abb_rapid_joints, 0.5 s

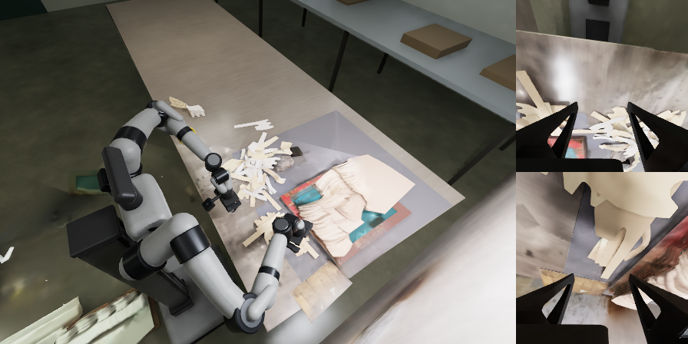R joints -32 59 -44 -118 -47 16 -85, 455 -251 77, 12 -24 -96, 90 43 1, 89. L joints -67 51 -88 -126 -38 -12 -68, 281 52 94, 2 1 -100, -8 100 1, 78. Camera 108 -475 1046, 32 52 -80, 86 -52 1
T_ROB_R: MoveAbsJ [-32.1,59.3,-43.7,-117.9,-47.4,16.3,-84.7], vmax, fine, tool0;
T_ROB_R: g_MoveTo 89.2;
T_ROB_L: MoveAbsJ [-67.4,51.4,-87.6,-125.6,-37.6,-12.4,-68.3], vmax, fine, tool0;
T_ROB_L: g_MoveTo 78.5;

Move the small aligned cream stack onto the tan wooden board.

T_ROB_R: MoveAbsJ [-35.7,54.4,-49.5,-114.6,-50.3,21.9,-85.9], vmax, fine, tool0;
T_ROB_L: MoveAbsJ [-69.2,57.7,-87.9,-126.5,-37.7,-17.4,-65.7], vmax, fine, tool0;
T_ROB_L: g_MoveTo 79.6;
